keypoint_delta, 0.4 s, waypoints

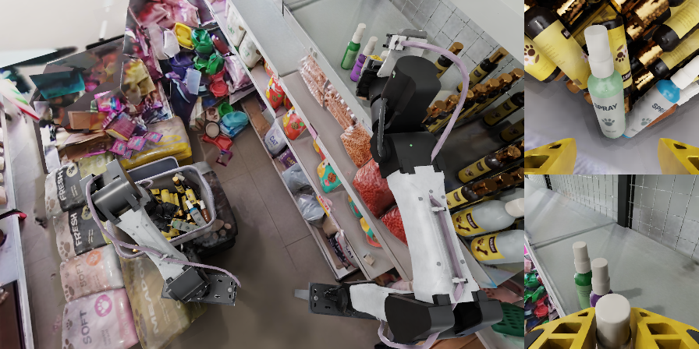R 256 402 429, 18 18 97, 98 -1 -18, 20. L -339 1026 242, 11 99 5, 32 -8 94, 50. Camera 524, 2 92 39, 100 -2 0

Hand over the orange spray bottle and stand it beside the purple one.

R504504508519499496480499503 L508512506484507482492496488
